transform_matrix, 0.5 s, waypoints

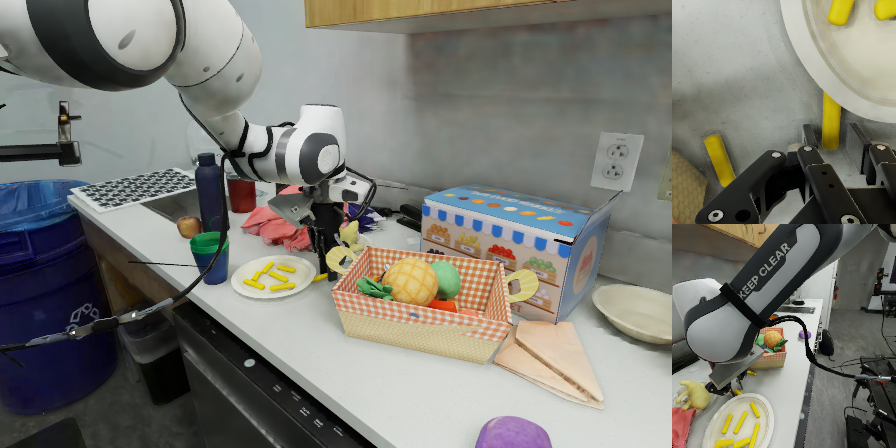R 677 207 14, -1 0 -100, 22 98 0, 30. Camera 189 -360 432, 62 68 -38, 73 -68 -3
matrix: -0.976 0.219 -0.009 0.677 0.219 0.976 -0.003 0.207 0.008 -0.004 -1.000 0.014; gripper: 0.030

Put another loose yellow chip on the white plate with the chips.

matrix: -0.976 0.218 -0.005 0.678 0.218 0.976 -0.001 0.208 0.004 -0.002 -1.000 0.013; gripper: 0.000
